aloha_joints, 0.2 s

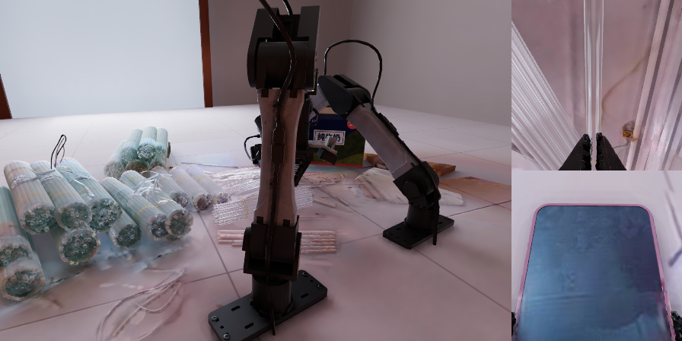R joints 7 140 100 -5 20 17, 617 -199 14, 71 -26 -66, -32 -95 3, 80. L joints -47 100 80 -74 0 73, 208 2 108, -4 5 -100, -86 51 6, 6. Camera -311 456 383, 78 -52 -34, -55 -83 0
[-0.820, 1.743, 1.401, -1.286, -0.002, 1.276, 0.06, 0.125, 2.437, 1.752, -0.086, 0.343, 0.290, 0.85]

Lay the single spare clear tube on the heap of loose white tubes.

[-0.820, 1.743, 1.401, -1.286, -0.002, 1.276, 0.00, 0.126, 2.423, 1.757, -0.087, 0.348, 0.294, 0.41]
